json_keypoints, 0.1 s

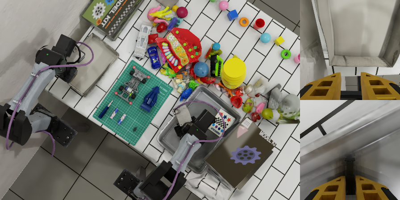R 334 -214 17, 12 22 -97, 89 -46 1, 8. L 216 283 113, 0 1 -100, 2 -100 -1, 20. Camera 213 -105 1422, 8 5 -100, 60 -80 1
{"right": {"points": [319.6, -240.7, 133.1, 321.8, -207.4, 17.0, 346.9, -220.4, 17.1]}, "left": {"points": [216.1, 281.8, 233.5, 216.3, 262.6, 113.3, 215.3, 302.8, 113.6]}}

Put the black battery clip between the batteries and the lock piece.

{"right": {"points": [320.4, -242.4, 139.0, 325.2, -210.8, 22.9, 342.9, -220.0, 22.9]}, "left": {"points": [216.0, 281.8, 233.4, 216.0, 262.8, 113.2, 215.1, 302.7, 113.5]}}
